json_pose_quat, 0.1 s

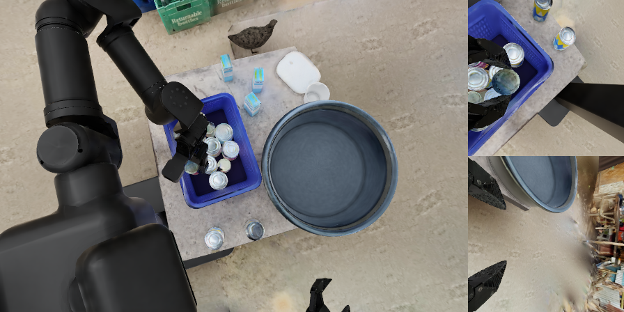R 482 -348 205, 78 19 -59, 25 -97 1, 95. L 126 193 219, -24 -24 -94, -71 71 0, 49. Camera 239 81 1113, 4 11 -99, 95 -30 1
{"right": {"position": [0.482, -0.348, 0.205], "rotation": [0.051, -0.886, -0.114, -0.447], "gripper": 0.095}, "left": {"position": [0.126, 0.193, 0.219], "rotation": [0.158, 0.376, -0.911, 0.066], "gripper": 0.049}}

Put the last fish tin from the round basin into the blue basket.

{"left": {"position": [0.116, 0.194, 0.214], "rotation": [0.159, 0.360, -0.917, 0.064], "gripper": 0.005}}
